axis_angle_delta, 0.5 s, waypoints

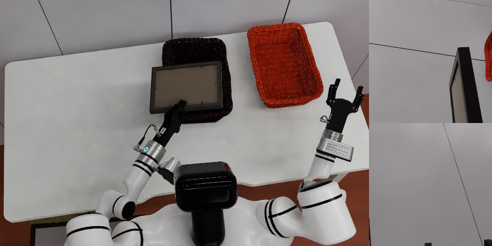R 394 -488 233, 81 -43 41, -40 -90 -16, 62. L 387 -4 253, 79 -61 1, -12 -16 -98, 15. Camera -178 68 1402, 41 -6 -91, -13 -99 0

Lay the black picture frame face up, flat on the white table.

left position: -0.1 1.1 1.2; rotation: -0.57 0.82 -0.01 2.5; gripper: 0.0
